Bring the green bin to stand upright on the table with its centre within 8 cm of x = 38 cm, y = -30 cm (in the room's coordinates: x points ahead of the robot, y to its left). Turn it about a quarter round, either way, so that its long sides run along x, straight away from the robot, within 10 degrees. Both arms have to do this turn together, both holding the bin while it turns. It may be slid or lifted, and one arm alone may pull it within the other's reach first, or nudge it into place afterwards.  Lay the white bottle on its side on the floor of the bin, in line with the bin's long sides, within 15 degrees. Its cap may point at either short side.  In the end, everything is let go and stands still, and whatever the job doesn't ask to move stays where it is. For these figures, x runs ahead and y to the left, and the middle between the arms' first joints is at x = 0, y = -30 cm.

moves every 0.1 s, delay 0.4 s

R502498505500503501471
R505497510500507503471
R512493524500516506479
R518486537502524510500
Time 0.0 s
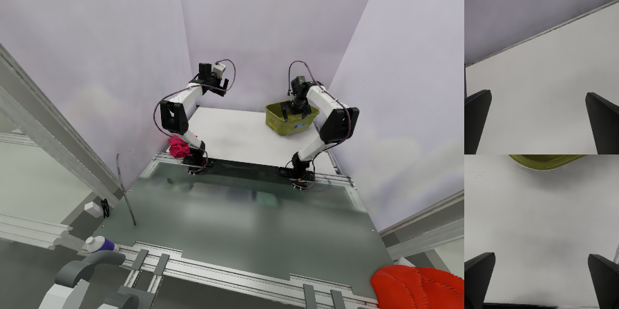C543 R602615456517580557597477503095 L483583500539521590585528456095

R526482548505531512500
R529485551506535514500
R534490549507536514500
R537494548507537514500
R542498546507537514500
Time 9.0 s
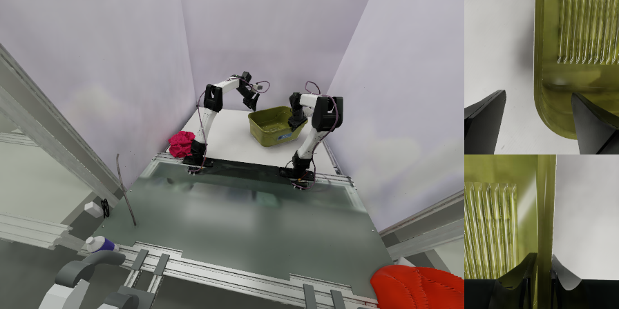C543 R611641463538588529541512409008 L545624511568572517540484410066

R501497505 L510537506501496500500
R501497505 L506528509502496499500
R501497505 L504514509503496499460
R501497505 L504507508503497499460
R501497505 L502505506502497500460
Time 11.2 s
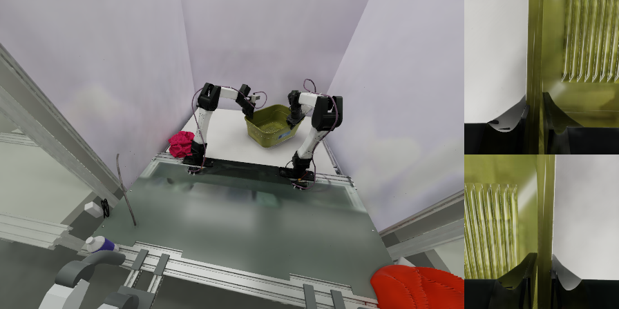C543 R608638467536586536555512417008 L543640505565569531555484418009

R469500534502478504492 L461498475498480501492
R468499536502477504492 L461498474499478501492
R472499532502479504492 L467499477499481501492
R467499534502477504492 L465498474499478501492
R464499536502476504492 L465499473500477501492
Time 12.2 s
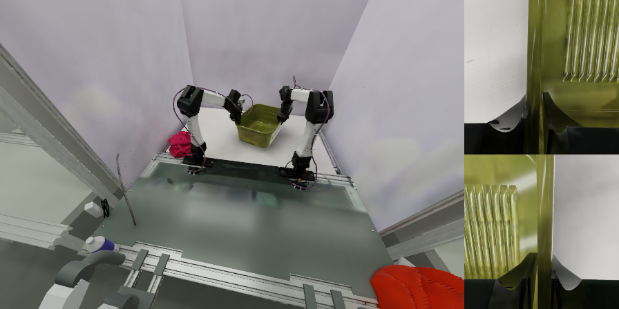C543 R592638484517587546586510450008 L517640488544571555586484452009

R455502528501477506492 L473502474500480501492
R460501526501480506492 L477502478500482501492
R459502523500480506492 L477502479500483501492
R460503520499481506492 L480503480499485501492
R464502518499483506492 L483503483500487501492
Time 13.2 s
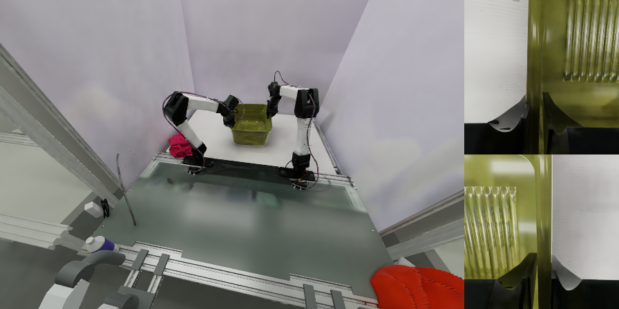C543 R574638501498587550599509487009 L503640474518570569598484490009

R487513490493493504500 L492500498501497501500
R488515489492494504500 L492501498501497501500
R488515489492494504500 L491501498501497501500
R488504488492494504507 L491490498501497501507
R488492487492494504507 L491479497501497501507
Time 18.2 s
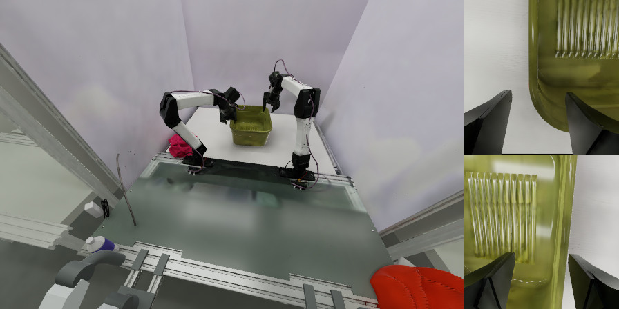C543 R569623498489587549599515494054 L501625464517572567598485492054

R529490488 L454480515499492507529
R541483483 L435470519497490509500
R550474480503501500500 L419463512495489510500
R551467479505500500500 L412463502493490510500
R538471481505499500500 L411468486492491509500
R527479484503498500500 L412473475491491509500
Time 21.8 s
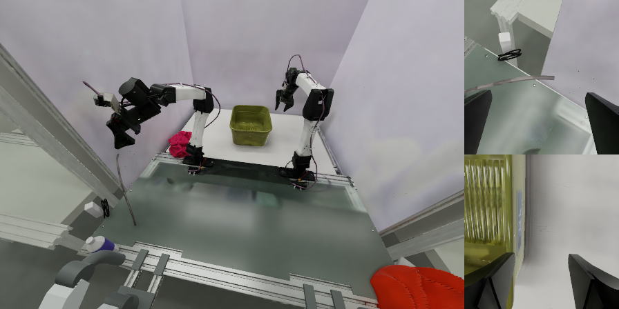C543 R588616490489586549599515495054 L391584360412535468463492593094

R502502501 L495532418489495507500
R502502501 L497533420489494507500
R501502501 L499537422489495507500
R501502501 L499539424490495507500
R500502501 L498538431491497506500
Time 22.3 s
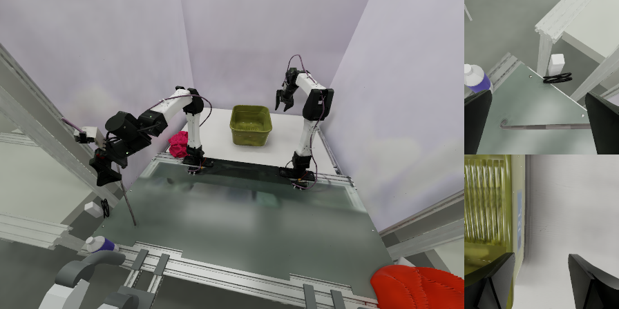C543 R588616490489586549599515495054 L388598327415529457453495588094

R500502501 L496535436491498505500
R500502501 L495515450490499505500
R500502501 L495497461488500505500
R500502501 L497478477489501505500
R500502501 L499469486490501505500
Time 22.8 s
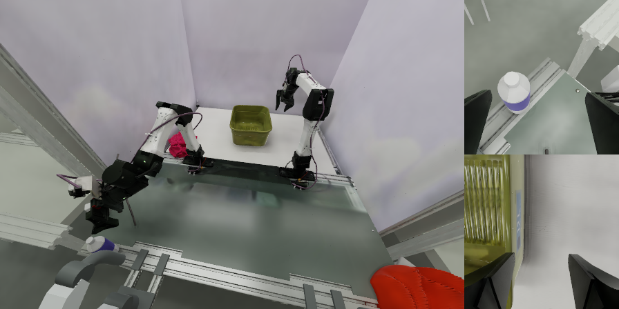C543 R589616490489586549599515495054 L387623299418526450447495584094

R500502501 L501472491493501504500
R500502501 L502479494495501503500
R500502501 L502483496496500503500
L502485496496500503500
L503486497497500502500
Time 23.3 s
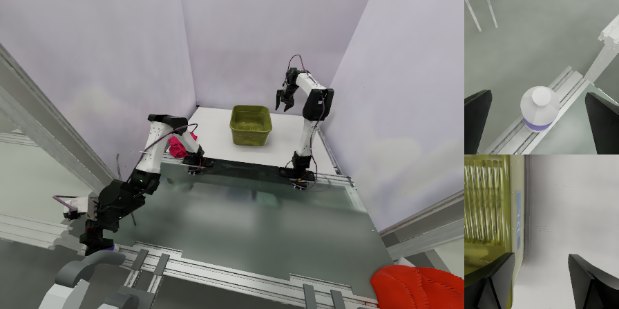C543 R589616490489586549599515495054 L385628289417522448446498584094

L503486497496500502500
L503486497497500502500
L503486497497500502500
L503486497497500502500
L503486497497500502500
L503486497497500502500
L502486497497500502500
L502488498497500502500
L500490499497501502500
L500492500497501501500
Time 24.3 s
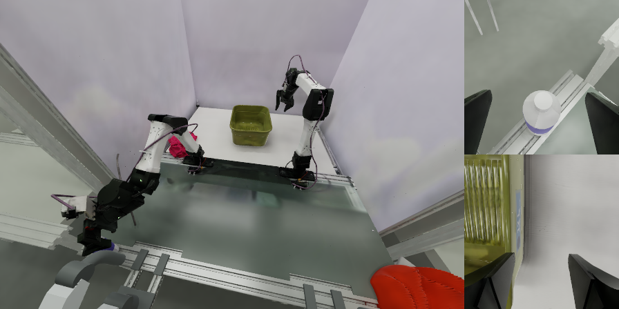C543 R589616490489587549599515495054 L385627288417521448446499584094

L500492500
L500493500
L500493500
L500493500
L500493500
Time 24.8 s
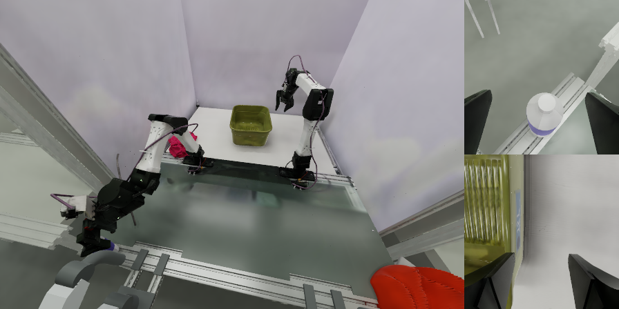C543 R589616490489587549599515495054 L386625287417519448446499584094

L500493500
L500493500
L500494500
L500495500
L500495500
L500496500
L500496500
L500496500
L500496500
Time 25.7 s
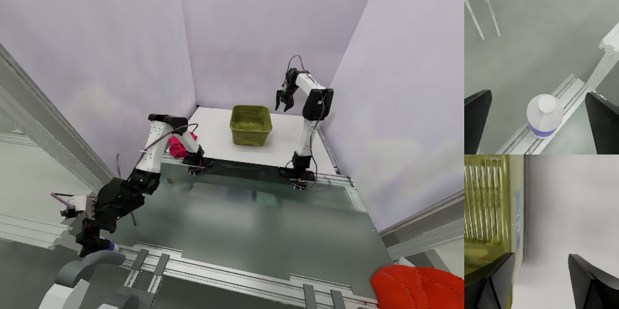C543 R589616490489587549599515495054 L386624287417518448447499585094

L500497500
L500497501
L500498501
L500498501
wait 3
L495505501
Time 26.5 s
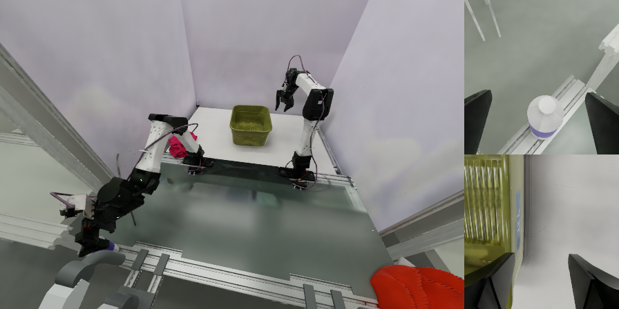C543 R589616490489587549599515495054 L386624287417518448447500585094

L490509501499500501500
L485522502498500502500
L482537502498499502500
L481556504
L482571503503499500500
L488576501505498499500
L493569500505498499500
L495556501504498499500
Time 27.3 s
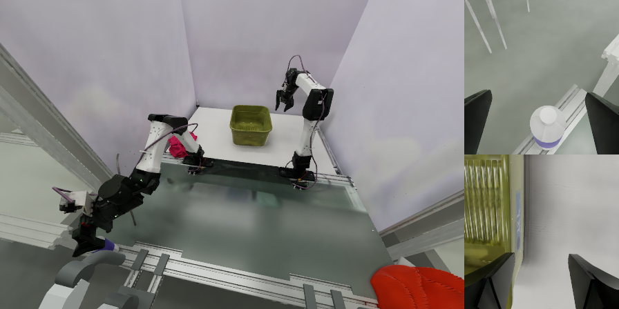C543 R589616490489587549599515495054 L383622287416511447447505585094

L495548502503498499500
L496545504504499499500
L496546505505499499500
L496546507507499498500
L496545508507499498500
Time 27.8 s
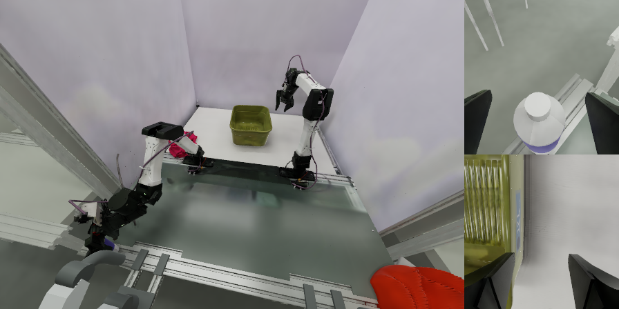C543 R589616490489587549599515495054 L380638286416511447447506585094

L497543508507499498500
L497540508507499498500
L499537505508499498500
L500532503508499498500
L500531503508499498500
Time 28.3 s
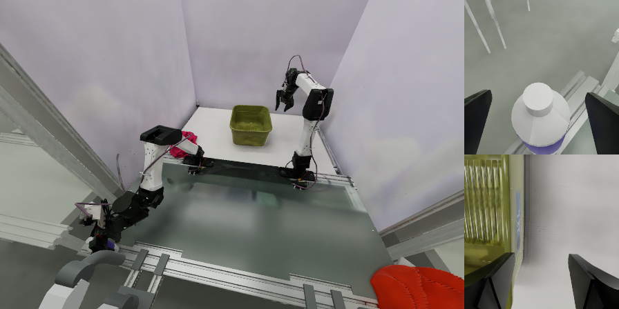C543 R589616490489587549599515495054 L380642286416509447447507584094

L500531503508499498500
L499531503508499498500
L499531504508499498500
L499528503507499498500
L500522503506499498500
L500520503506499499500
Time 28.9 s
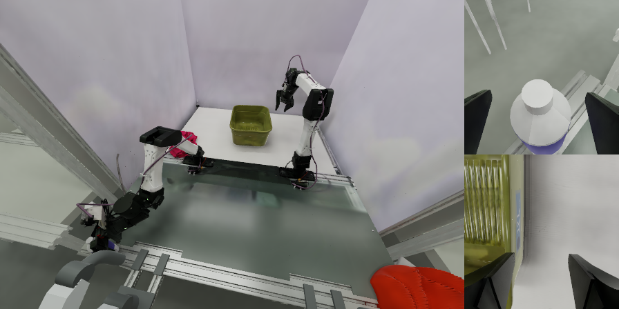C543 R589616490489587549599515495054 L380644286416508447447508584094

L500520503506499499500
L500520503506499499500
L500520503506499498500
L500520503506499498500
L500519502505499498500
L500517502505499499500
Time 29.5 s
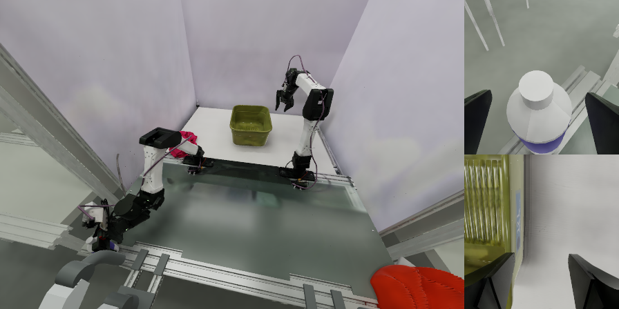C543 R589616490489587549599515495054 L380646286416510447447506585094

L500517502504499499500
L500516502504499499500
L500515502504499499500
L500514502504499499500
L500514502504499499500
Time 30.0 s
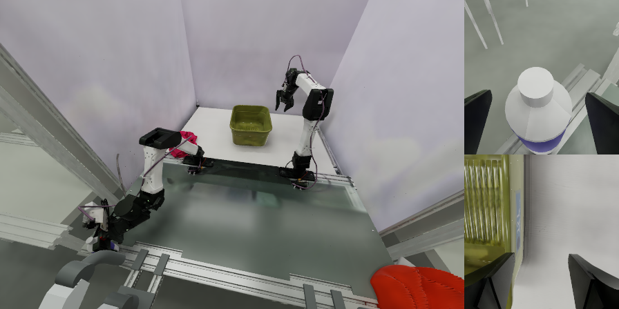C543 R589616490489587549599515495054 L380647286416510447447505585094

L500514502504499499500
L500514502504499499500
L500514502503499499500
L500513502503499499500
L500510502
L500507502
L500506502
L500506503
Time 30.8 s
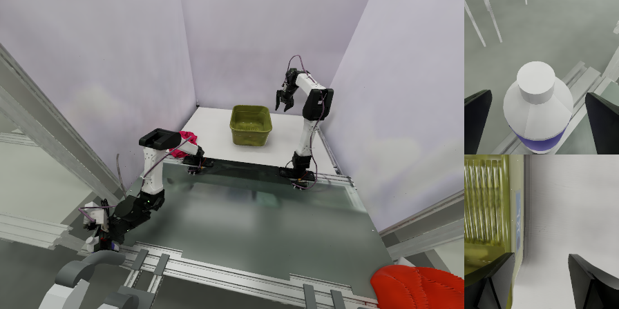C543 R589616490489587549599515495054 L380649286416511447447504585094

L500506502
L499506503
L499506503
L499506503
L500506502
L500506503
L499506503
L499506503502500499460
L499506503502500499460
L499506503502500499460
L499506503502500499460
L500506503501500499460
L500505502501500499460
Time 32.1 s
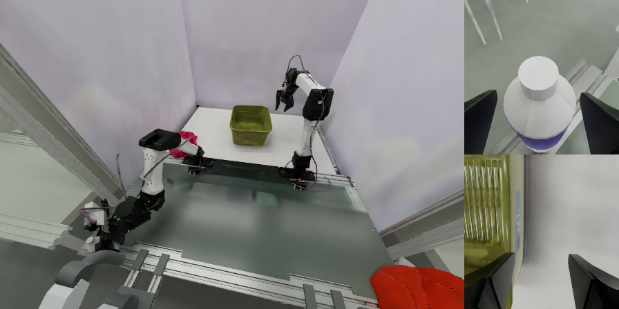C543 R589616490489587549599515495054 L380650286417512446446503584070

L500505503501500499460
L500505503501500499460
L500496501
L499486499
L499460496
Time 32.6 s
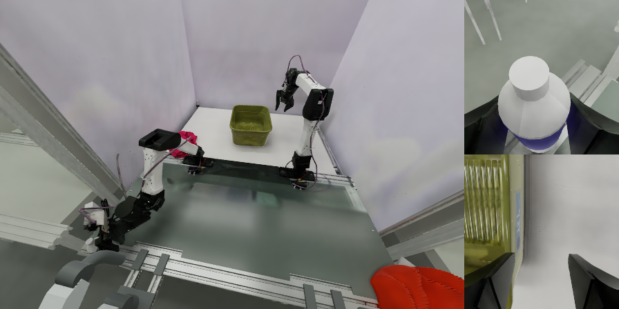C543 R589616490489587549599515495054 L380650286416512446446503584051

L499434494
L500407496
L502380498495501501490
L503359504490501503490
L506351511487501504490
L511359524488501504490
L515371534491501503490
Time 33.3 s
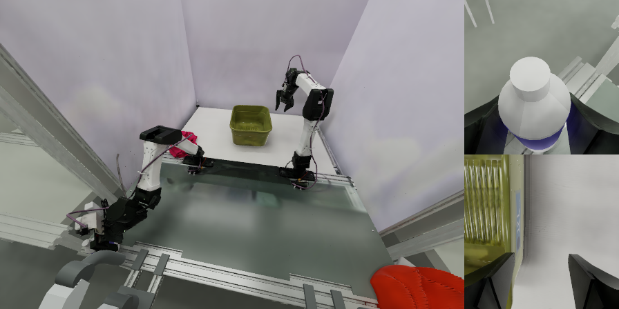C543 R589616490489587549599515495054 L380645286418522448445495584051

L518384547493502502490
L518390556493503502490
L515402572493505501490
L512410584493507501490
L511424594494509500490
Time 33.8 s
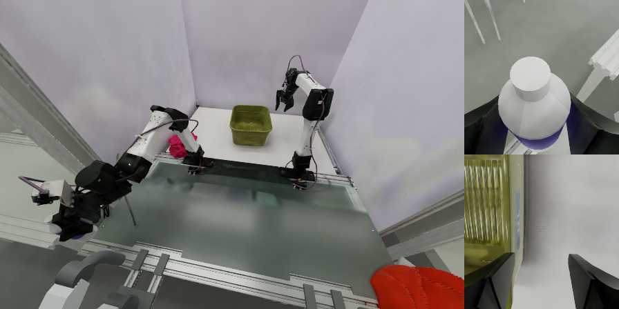C543 R589616490489587549599515495054 L382606290418519447445498584051

L507435601494511500490
L507452604495512499490
L509467605497513498490
L510484604499514497490
L509494601501515496490
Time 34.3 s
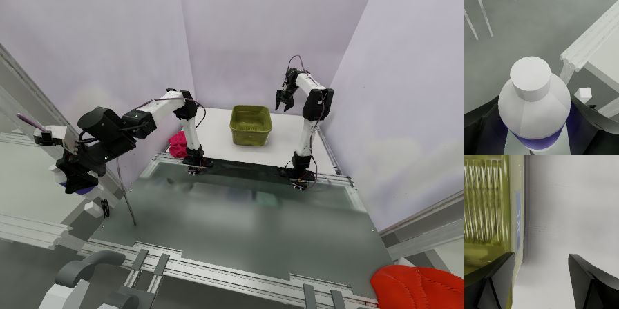C543 R589616490489587549599515495054 L388581314417522449447496585051

L507503599502516496490
L506508598502517495490
L508514595503518494490
L510518592503518493490
L514523587503519491490
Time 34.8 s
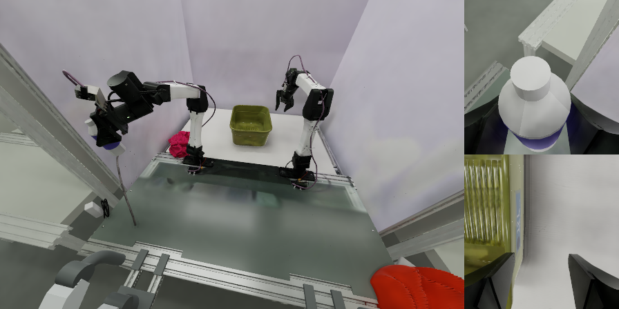C543 R589616490489587549599515495054 L391573352411527462460495591051

L516527583504519490490
L520528574503519488490
L521528566502518487490
L523524556500518488490
L524522550498518489490
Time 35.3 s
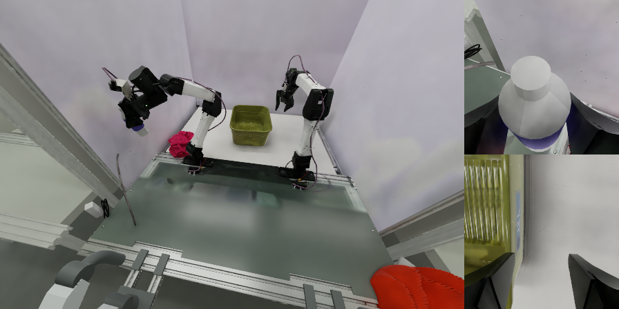C543 R589616490489587549599515495054 L393581391409539490486491599051

L526517544496519490490
L527514542495521492490
L528510539494523493490
L528507537494524495490
L529504535493525496490
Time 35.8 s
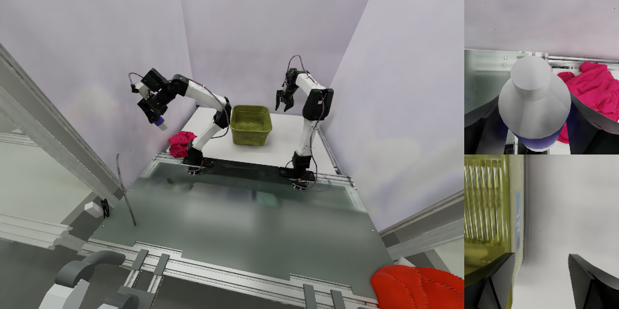C543 R589616490489587549599515495054 L402594420421558521518489598051

L529500534494526497490
L529497533493527498490
L530493532494527499490
L533489533495528501490
L536488533496528501490
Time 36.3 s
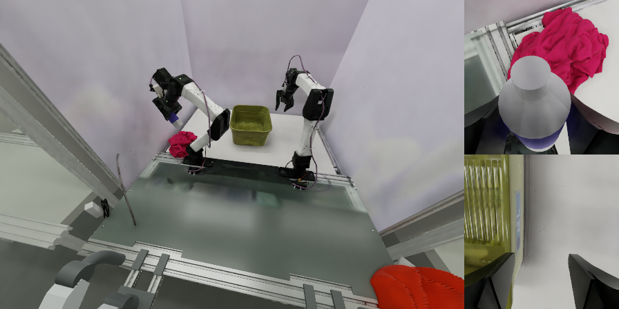C543 R589616490489587549599515495054 L416601438443570543555494583051

L541487534496528500490
L544487535496527500490
L553487538496526499490
L560487541497524498490
L568488541498520497490
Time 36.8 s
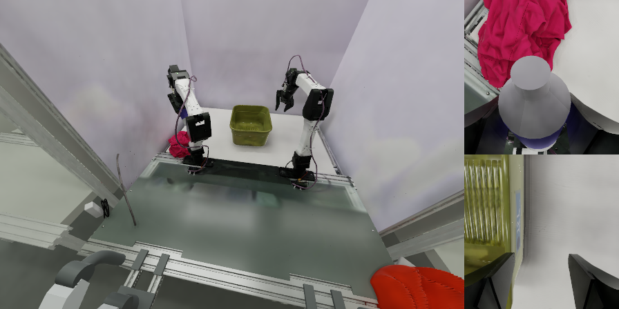C543 R589616490489587549599515495054 L432603451471580552587498550051

L572490541498516496490
L576492536499510495490
L578494534499507494490
L580499530499503494490
L581502527499502493490
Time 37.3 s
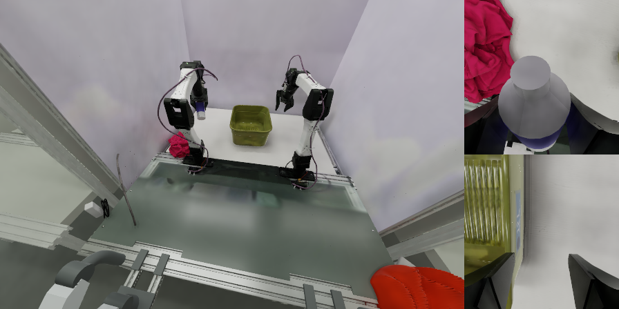C543 R589616490489587549599515495054 L458603467495588547600500510051

L582507522500501493490
L584510519501500493490
L584515517501500493490
L585518516501500494490
L577522519501499494490
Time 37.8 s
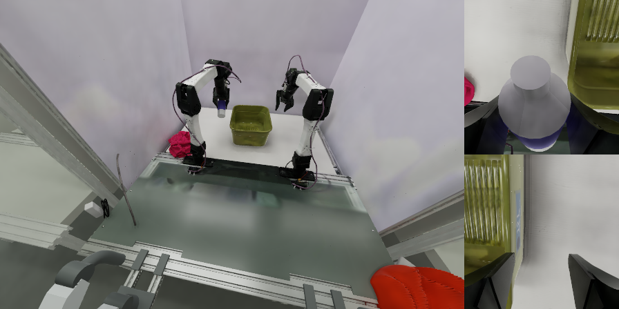C543 R589616490489587549599515495054 L491607478505593537600497494051

L569524520501498494490
L549517519503497495490
L534508516503497495490
L518495512504498494490
L510486509505498494490
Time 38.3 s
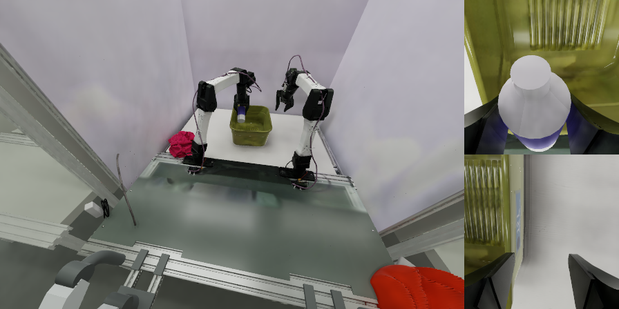C543 R589616490489587549599515495054 L523621482508595530599495488051

L506483506505499495490
L504483505505499495490
L504483504505499495490
L503484504504499496490
L503484504504499496490
